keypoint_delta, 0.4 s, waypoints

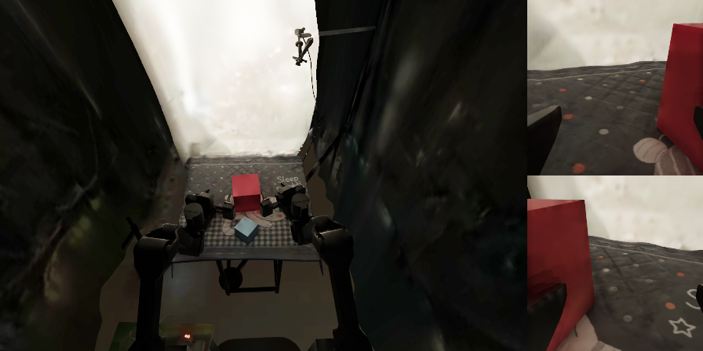R 36 837 661, -50 11 86, 87 4 49, 85. L -173 835 637, 29 11 95, 96 -2 -29, 86. Camera 886, 0 75 66, 100 0 0

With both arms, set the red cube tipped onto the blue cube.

R485499501496499497504499502 L517500504495499501503499499
